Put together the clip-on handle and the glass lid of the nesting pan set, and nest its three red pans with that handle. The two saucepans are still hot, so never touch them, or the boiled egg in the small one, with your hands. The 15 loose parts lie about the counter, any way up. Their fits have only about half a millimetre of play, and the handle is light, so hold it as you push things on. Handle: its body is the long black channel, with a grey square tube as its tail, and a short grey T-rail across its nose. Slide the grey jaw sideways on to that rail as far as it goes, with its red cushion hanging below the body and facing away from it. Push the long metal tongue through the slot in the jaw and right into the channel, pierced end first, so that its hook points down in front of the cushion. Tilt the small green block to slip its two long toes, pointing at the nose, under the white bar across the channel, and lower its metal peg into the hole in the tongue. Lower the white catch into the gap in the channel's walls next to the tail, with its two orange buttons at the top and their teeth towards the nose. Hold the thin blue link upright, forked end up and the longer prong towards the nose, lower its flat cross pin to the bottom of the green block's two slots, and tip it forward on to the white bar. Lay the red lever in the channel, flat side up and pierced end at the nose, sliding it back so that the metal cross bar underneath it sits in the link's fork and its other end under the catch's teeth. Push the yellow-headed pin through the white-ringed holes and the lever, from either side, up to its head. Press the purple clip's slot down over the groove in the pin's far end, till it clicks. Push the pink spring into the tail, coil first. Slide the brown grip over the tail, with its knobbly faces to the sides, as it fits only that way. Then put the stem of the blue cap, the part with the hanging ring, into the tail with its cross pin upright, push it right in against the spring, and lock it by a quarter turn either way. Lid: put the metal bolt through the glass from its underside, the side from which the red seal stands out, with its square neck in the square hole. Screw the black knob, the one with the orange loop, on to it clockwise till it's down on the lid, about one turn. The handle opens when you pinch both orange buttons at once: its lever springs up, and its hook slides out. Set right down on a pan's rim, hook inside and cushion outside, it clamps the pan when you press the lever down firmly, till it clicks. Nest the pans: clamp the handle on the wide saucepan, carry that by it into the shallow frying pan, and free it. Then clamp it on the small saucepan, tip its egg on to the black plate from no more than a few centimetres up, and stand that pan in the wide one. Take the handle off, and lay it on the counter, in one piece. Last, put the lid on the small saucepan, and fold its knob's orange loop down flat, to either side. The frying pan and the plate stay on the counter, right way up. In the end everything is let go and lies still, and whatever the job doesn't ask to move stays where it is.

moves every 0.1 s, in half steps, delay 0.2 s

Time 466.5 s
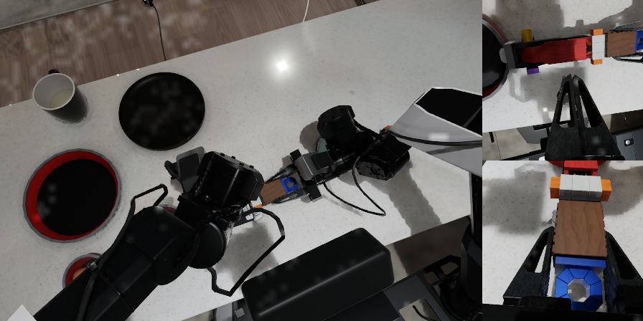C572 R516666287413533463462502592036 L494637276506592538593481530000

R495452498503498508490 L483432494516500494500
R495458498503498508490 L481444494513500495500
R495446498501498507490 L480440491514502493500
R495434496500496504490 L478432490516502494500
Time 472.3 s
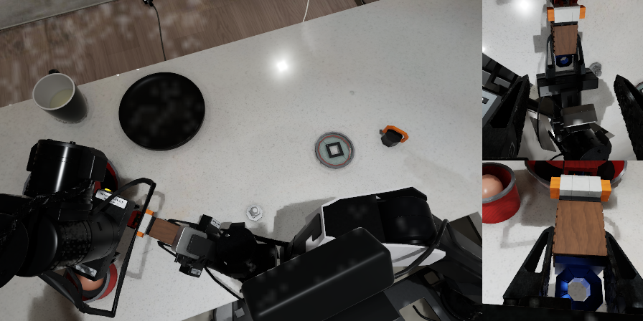C572 R465660266412533534536500593036 L458627264508599515536483592068

R501520507 L490546517487500501500
R501516507497502497490 L490548517487500501500
R501512507 L489544515488500501500
R501510507 L490536513489500500500
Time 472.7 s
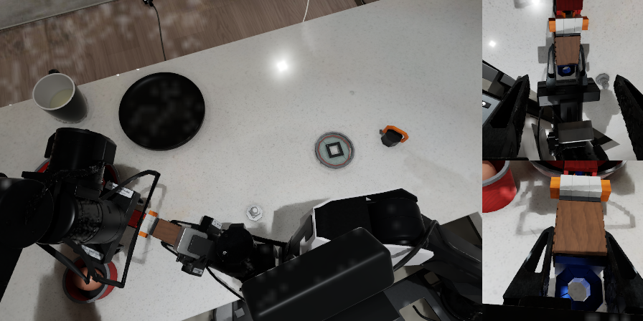C572 R465664267413535534536500593036 L457637267508600506536491593068

R501508507 L493528510492500499500
R502508505 L495516506
R502508505 L498514505497500501500
R502508505 L498512505497500501500
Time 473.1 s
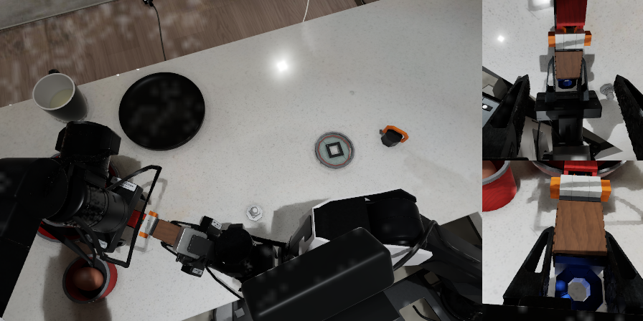C572 R465664267413535534536500593036 L455643269508600500536497593068

R502506505 L497514507
R503506503 L495516506496500500500
R501504503 L495514506
R502504501 L497514507496500500500
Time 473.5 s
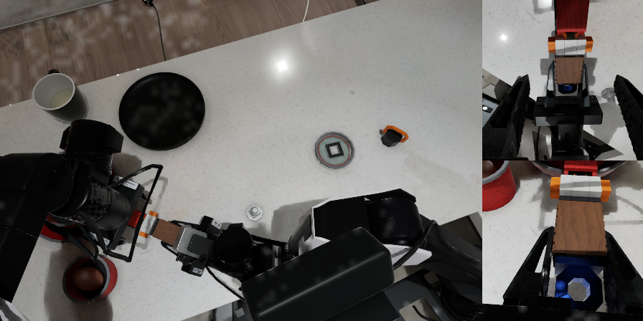C572 R465664267413535534536500593036 L455645270508600498536499593068

L498510504
L499504502
hold
hold
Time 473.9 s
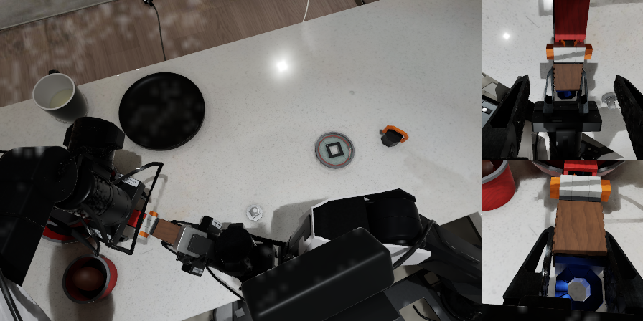C572 R465664267413535534536500593036 L454647271508600496536501593068

hold
L503518499
L505538498499500497500
L507546494
L504540495496500498500
L505534498
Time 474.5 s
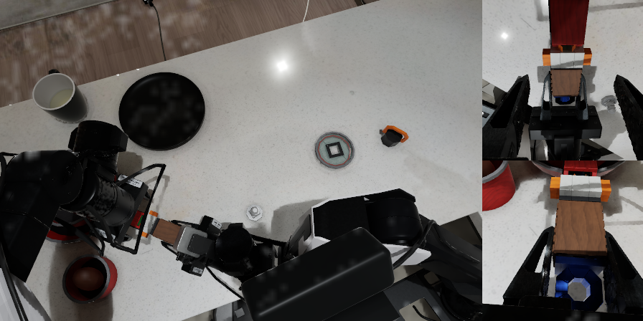C572 R465664267413535534536500593036 L455652271509600496536500593068

L503522499
L503520497498502499500
L502518496
L501520498
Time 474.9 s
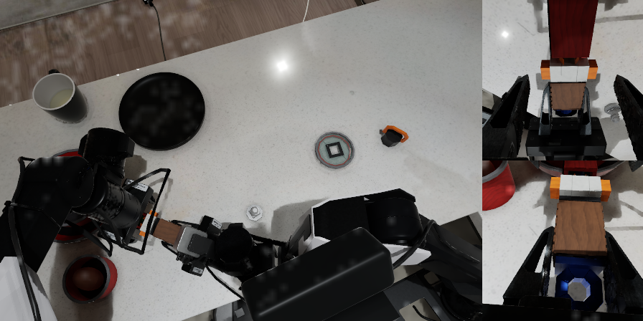C572 R465664267413535534536500593036 L456657271510599496536501593068

L501514498
L503514499498500499464
L503516499498500499464
L501516498498500499477
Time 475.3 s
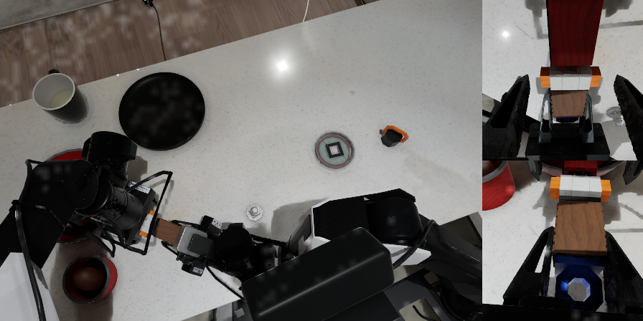C572 R465664267413535534536500593036 L456659271510599495536501593056

L500512500500500500493
R498496499 L499510497499500502493
R498496499 L498510499499500502493
R499496502 L501508498
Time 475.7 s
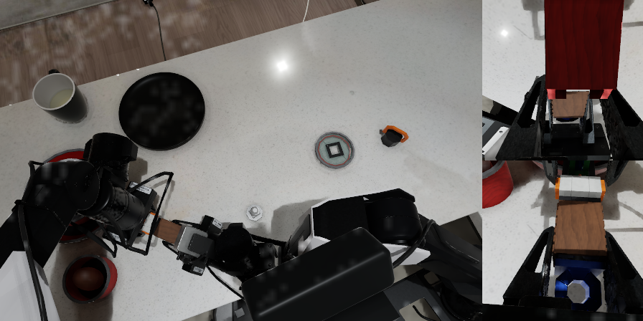C572 R465665267413536534536500593036 L457660271511599496536500593040

R499496502 L501508498
L501508498
L501508498
L501508498
L501508498
L501508498
L501508498
L501508498
L501508498
L501508498
L501508498497500501527
L501508498497500501527
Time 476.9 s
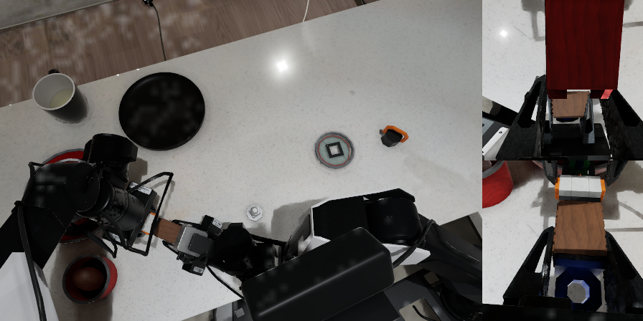C572 R465665267413536534536500593036 L457660271511599496536500593040

L501506498497500501517
R501508498
R501508498 L499496502
R501508498
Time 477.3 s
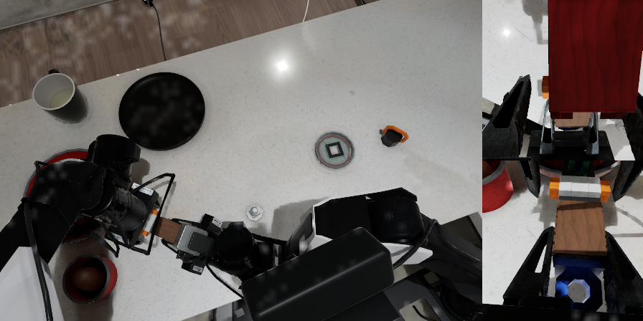C572 R465664268413535534537500593036 L457662270510599494537502593065

R501506498
hold
hold
L497486501
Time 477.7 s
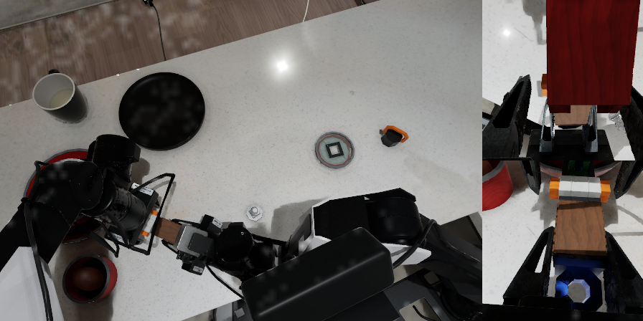C572 R465664268413535534537500593036 L457662270510599494537502593065

L497474503
L496454505
L498442505
L495434506
L496434509
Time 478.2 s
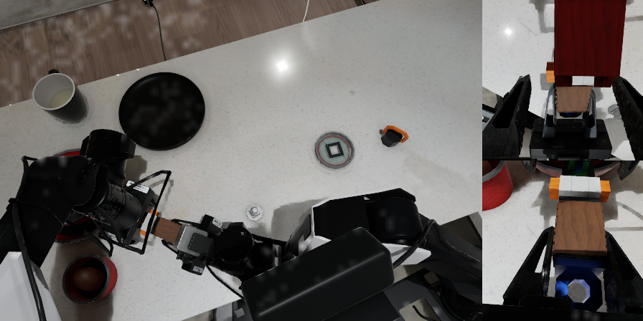C572 R465664268413535534537500593036 L455654270510599493536503593065

L499460508
L501488507
L502504501
L503504499
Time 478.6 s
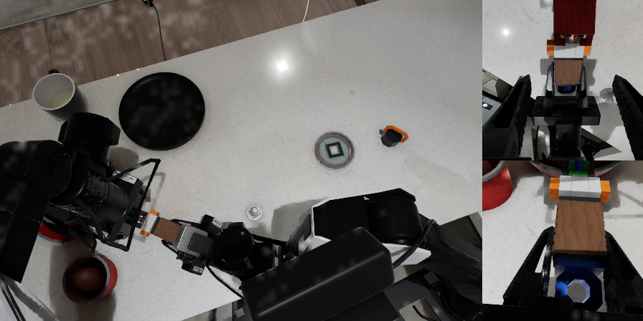C572 R465664267413535534537500593036 L455645271510599495536501593065

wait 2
L502490501504500500500
L502478501511500500500
L500468500513500499500
L500464500513500499500
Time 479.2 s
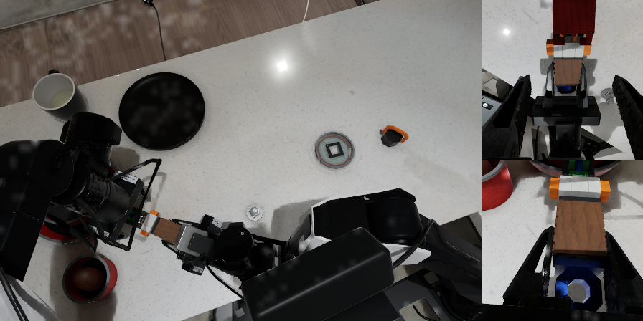C572 R465664267413535534537500593036 L455645271510599497536499593065

L500466500513500499500
L500468500513500499500
R502496496 L500466500513500499500
R502492495503498499490 L500466500513500499500
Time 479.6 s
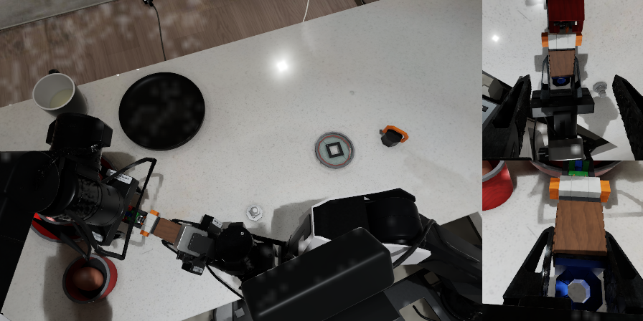C572 R465665267413535534537500593036 L455637272510599507536490593065

R504490495 L502468501513502501500
R507492494 L500468500513500501500
R508492493 L501476494509514500460
R508492493 L499484487506528501460
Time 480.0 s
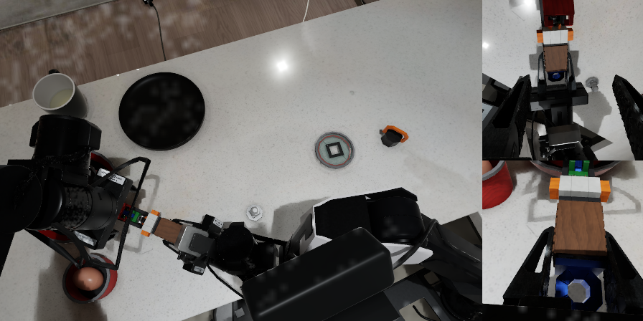C572 R466664267413536534536499593036 L455632272510599514536484592065

R505486494 L499494482501534503460
R502480495 L497496481501534503467
R499472497 L498496479501534503479
R496466498498502504490 L498494479501534503500
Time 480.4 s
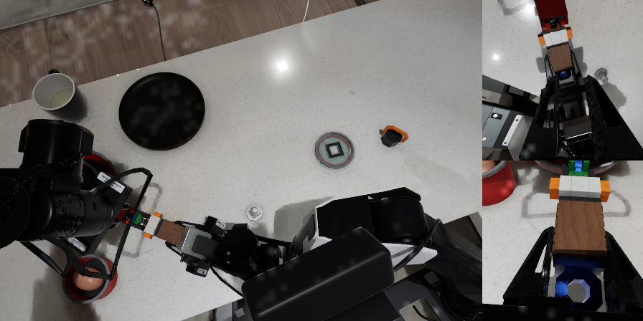C572 R467664266413536533535499593036 L455631269511598514556482581004

R496460500 L499494482502536501500
R496452500 L499496482502536501500
R496448500 L498496479501534503500
R496446500 L498494479501534503500
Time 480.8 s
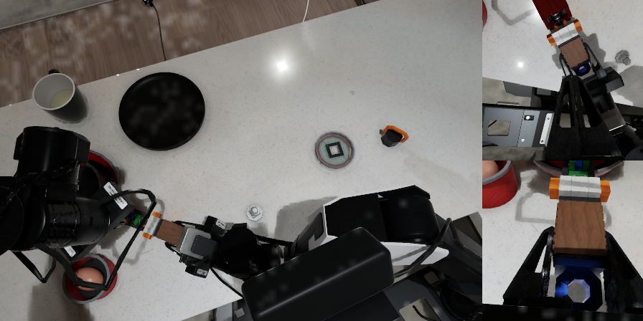C572 R468660266413537533535499593036 L455630266512598513576482563000

R509460491500490504490 L498494479502536501500
R522474479501478503490 L500496480502536501500
R533484471502468501490 L498496479502534501500
R539490472502466501490 L498494479502536501500
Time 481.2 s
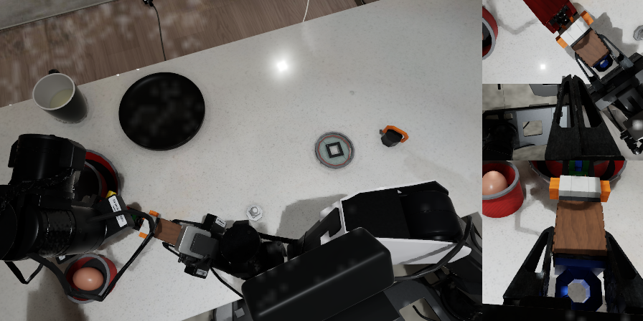C572 R469654263411537526528500596036 L455629263513598511590483541000

R541486472500466504490 L498494479502536501500
R541486472500468504490 L498494479502534501500
R539488472500468504490 L498496479502534501500
R540488470499466506490 L498496479503536499500
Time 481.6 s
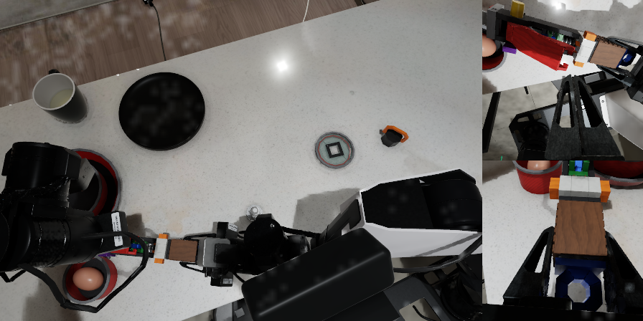C572 R477655256407537503503500600036 L455628260515599509598484515000

R524504485500480504490 L498496479503536499500
R508520501 L498494479503532499500
R499520506 L499496487500520500500
R500512500 L499496487500522500500
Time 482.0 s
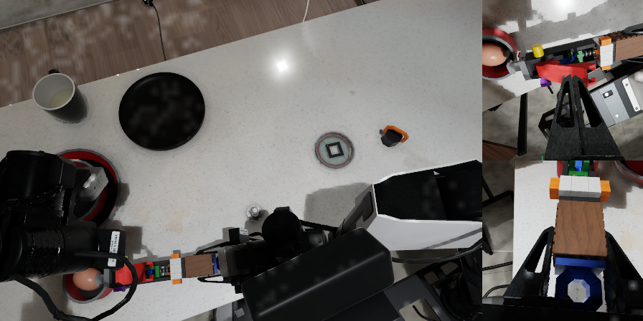C572 R482655252407535488488501599036 L455627256517598507598484489000

L500496485503532499500
R497492501 L500496480503534497500
R497492501 L498494479505534498500
R497492501 L498494479504532500500
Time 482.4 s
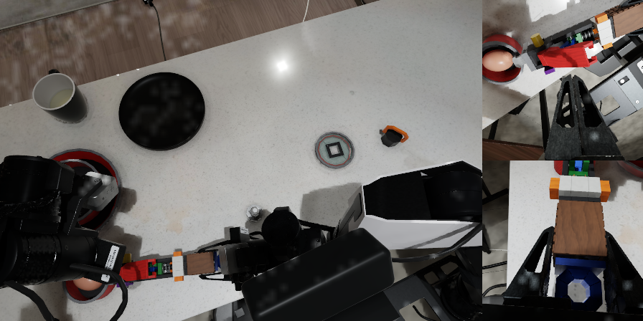C572 R482658252407536489488501599036 L455627254518598505594484469000

R497494501 L499496482503532499500
R497494501 L499498487501522498500
R497494501 L499498487501520498500
L499496482503528499500
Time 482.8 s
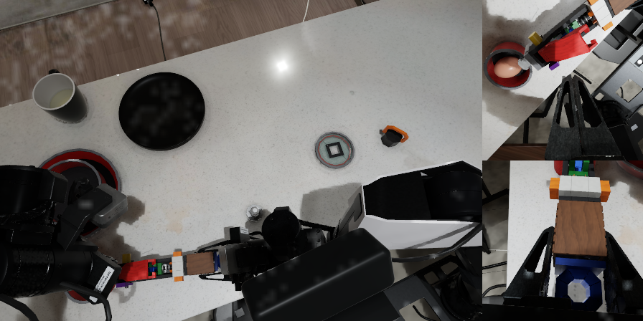C572 R482658252407535489488500599036 L455626251519598503585485449000

L500496485503522499500
L500496491501508498500
hold
hold
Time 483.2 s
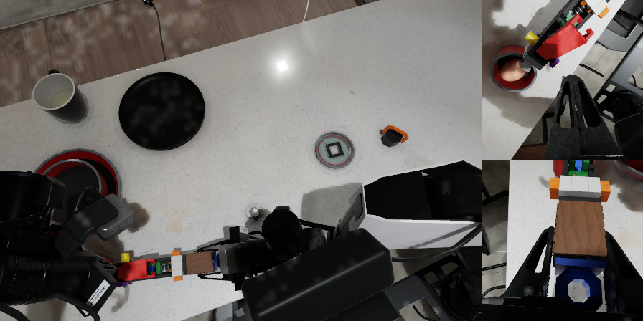C572 R482657252407535489488500599036 L455626249520598502577486438000

hold
hold
R496510500 L498506499
R491518500 L497514501
R494526499 L497518501501498498500
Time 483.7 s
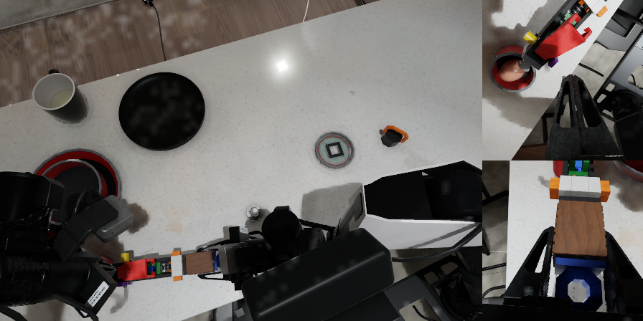C572 R481657252407535489488500599036 L455626248520598502577486438000

R500530500 L497518501
R499526502 L496518500
R498522504 L497518501
R496516500 L498520499501500498500
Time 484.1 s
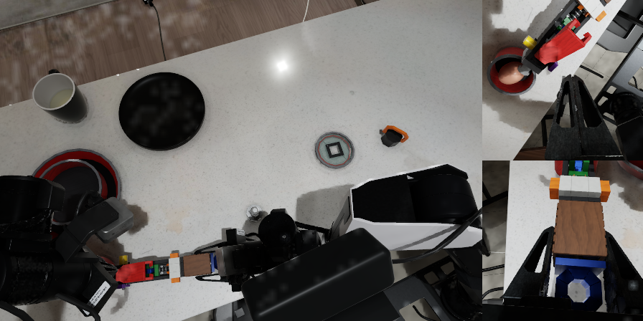C572 R480661252407534488488500599036 L455629248521598502577485438000

R491510500 L498518499
R492506499 L496518498
R496506500 L497518501
R499504502 L498512499
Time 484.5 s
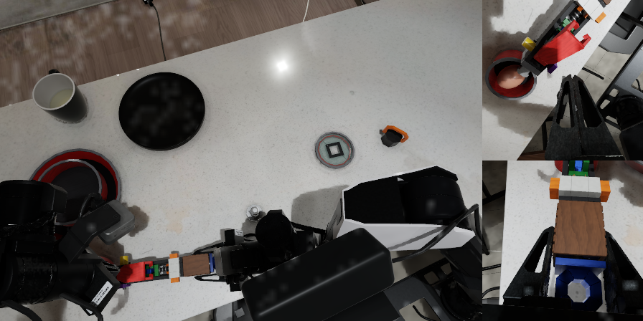C572 R479663251407535488487500599036 L454633248521598503577485438000

R499504502 L500512500501500498500
R499504502 L499512502
L497512501
L497512501
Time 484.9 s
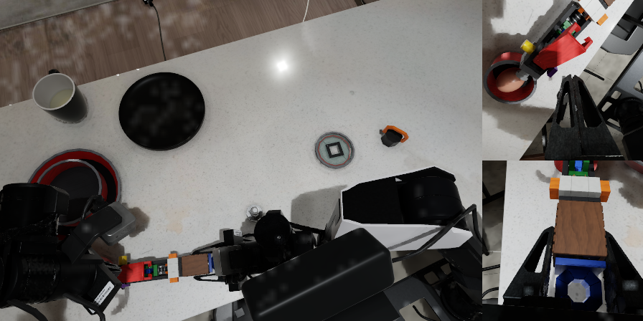C572 R479663251407535488488500599036 L454635248522597503577484438000

L497514501501500498500
L498512499
L498506499
hold
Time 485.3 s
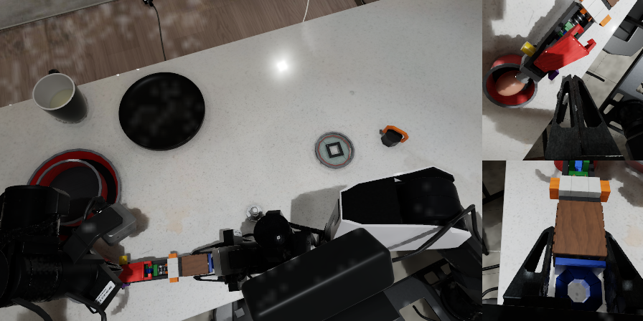C572 R479663252407535488488500599036 L454638248523597503577484438000

hold
hold
L506520501
L511538500499498497500
L515550496
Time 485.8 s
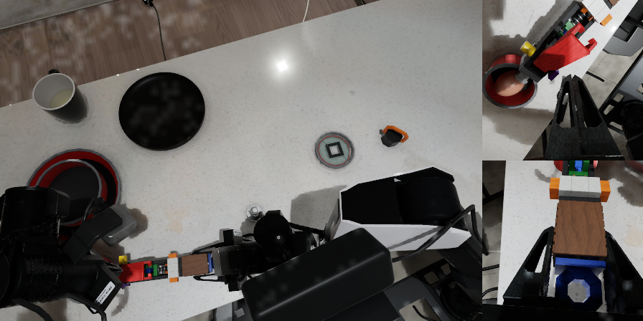C572 R479663252407535488488500599036 L454639249523597504577485438000

L513550495
L512540497
L514530498
L519524502
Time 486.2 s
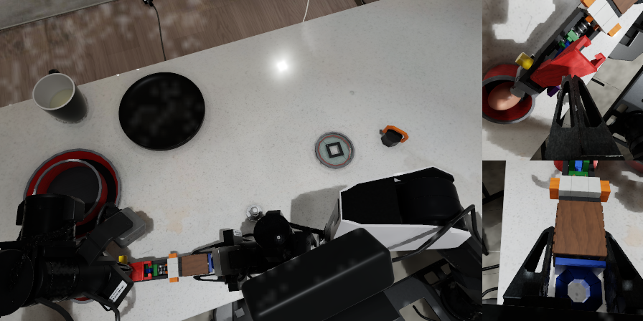C572 R479663252407535488488500599036 L456647248524597504577483439000

L525522503
L528524502
L530528501
L526528501
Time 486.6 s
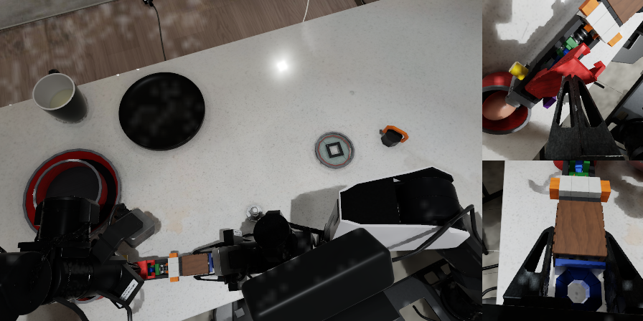C572 R479663252407535489488500599036 L459651249523597505578484439000

L524526500
L520524500
L517524501
L512516499
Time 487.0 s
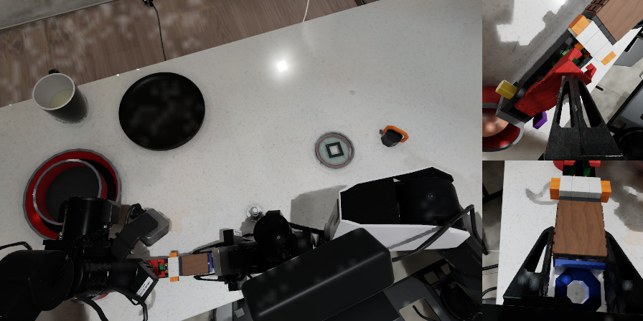C572 R479663252407535489488500599036 L463654250524597504577484439000

R502496501 L505516498
R502492501 L503520499
R502494501 L503518499
R501492498 L503522497
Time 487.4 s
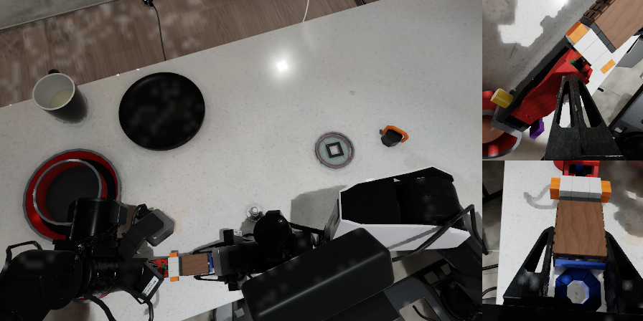C572 R479663252407535489488500599036 L464656250524597505577484439000

R501488498 L503526497
R501488498 L503524497
R499488497 L502522496
R496484498 L502524496
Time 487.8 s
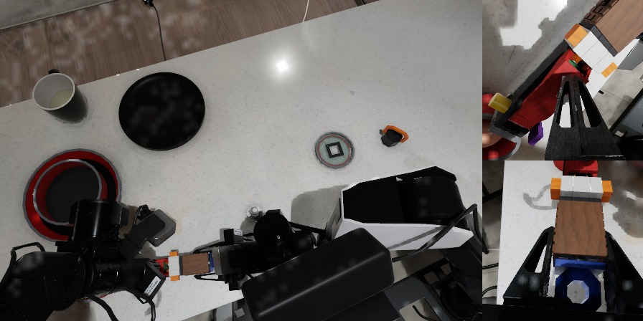C572 R479663252407536489488500599036 L464657250525597506577483439000

R496484498 L500524496
R496484498 L500522496
R496484498 L500522496495502502500
R496484498499500506490 L500522496495502502500
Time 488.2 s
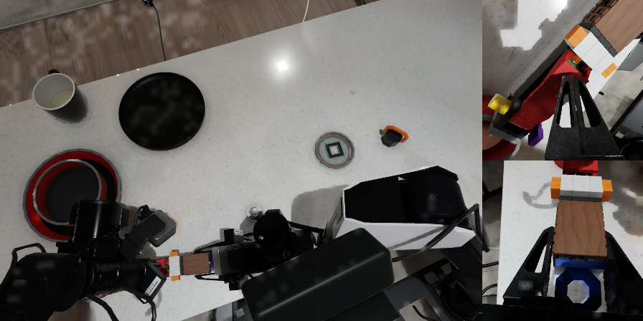C572 R480663252408537489488501599036 L464657250525597506577484438000

R496484498499500506490 L500522496493500501500
R496486498 L500522496493500501500
R496486498 L500524496493500501500
R496488498 L500524496492500503500
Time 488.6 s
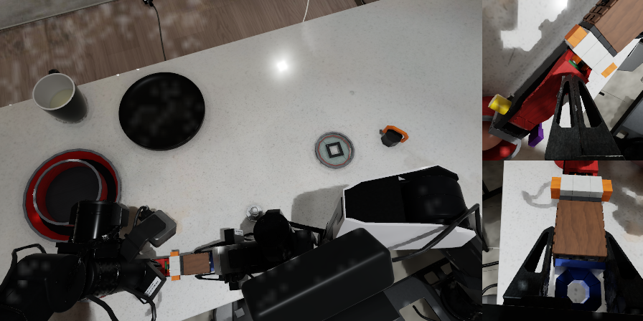C572 R480663252408537489488500599036 L465657250526596506577484438000

R496488498 L500524496492500503500
R497490497 L500524496494500504500
R497496497 L500508496494502504500
R500502496 L499492497494502504500
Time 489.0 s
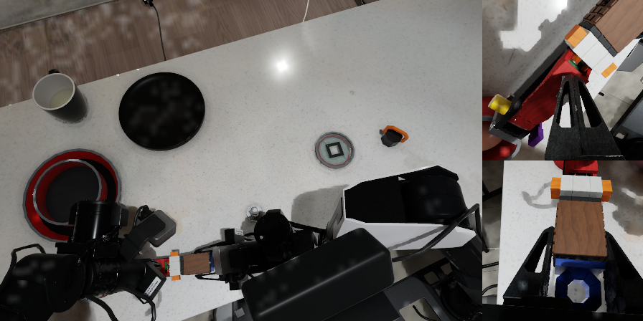C572 R480663252408537489488501599036 L465657250526596507577484438000

R501506498 L499478497495500502500
R502518501 L500470500
R505528502500500491490 L496464498
R506532505500502489490 L492458499
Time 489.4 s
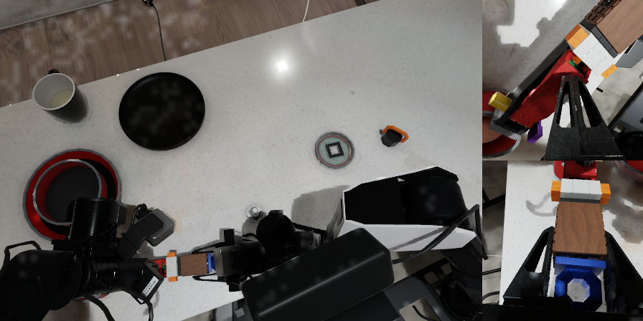C572 R479660251406531489488500599036 L464653249525597503577482439000

R507534503500500489490 L478454501
R507536503500500489490 L470456499
R507536503499502488490 L468462499
R507536503499502488490 L480478500
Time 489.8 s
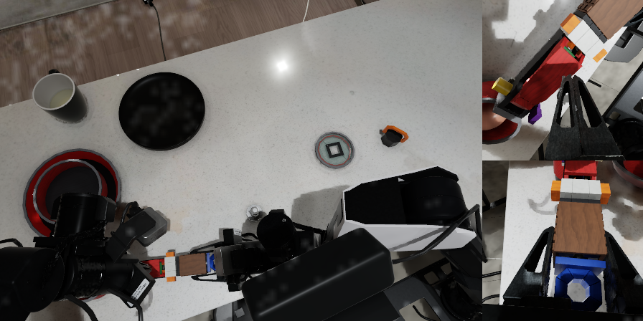C572 R478659252405530489488500599036 L461646249524597503577482438000

R507532503500500489490 L485482500
R506522505501500494490 L486482498
R506518501499500493490 L485482500
R506516501501500494490 L487484501
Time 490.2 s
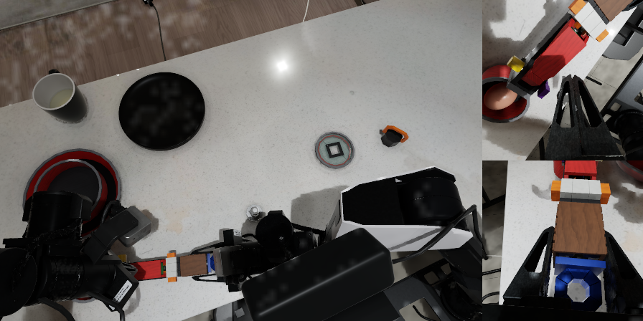C572 R479661252406532489488500599036 L457642248524597503577482438000

R504512500 L489486500
R504510500 L489486500
R503508499 L489486500
R503508499 L489488500
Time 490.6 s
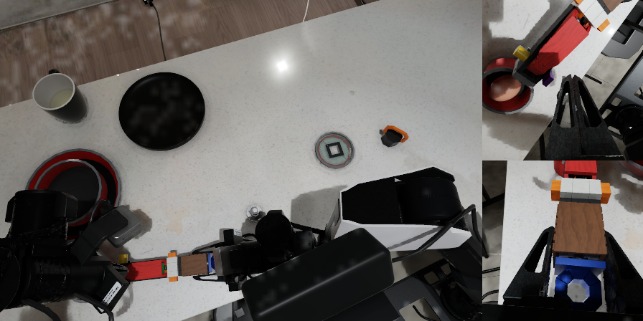C572 R479662252406533488488500599036 L455639248524597503577483439000

R503506499 L494492499
R503506499 L497496501
R503504499
R503504499
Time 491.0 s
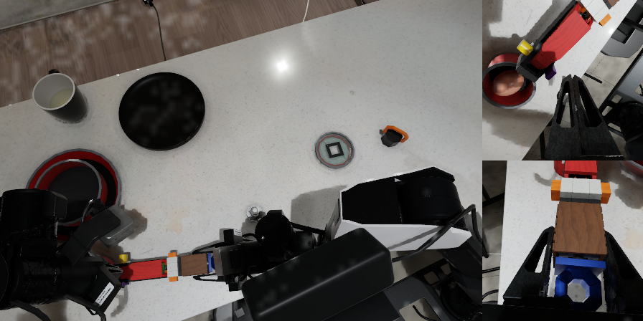C572 R479662252406533488488500599036 L454638248524597503577483439000

hold
R501494498499500502490 L502488501
R500484496 L502476501
R499472497498500504490 L502468501
R498464499499502506490 L502466501
R496456498499500508490 L503450503511502500500
